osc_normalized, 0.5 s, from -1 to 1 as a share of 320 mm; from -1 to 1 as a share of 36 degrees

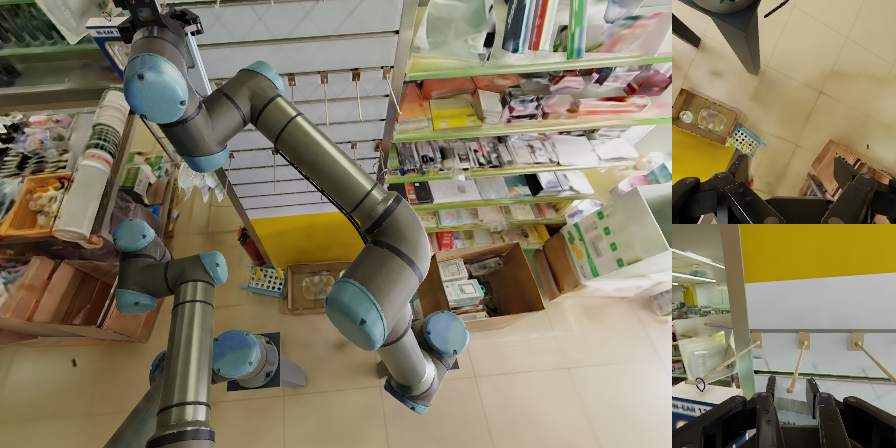R 545 285 1905, 96 21 -16, 20 -98 -5, 33. L 222 479 1320, -1 15 -99, -40 91 14, 87. Camera -123 9 2245, 47 -3 -88, -9 -100 -2

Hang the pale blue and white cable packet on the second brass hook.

[0.014, -0.001, 0.000, -0.008, -0.067, 0.002, 1.00, 0.000, 0.000, 0.000, 0.000, 0.000, 0.000, -0.99]
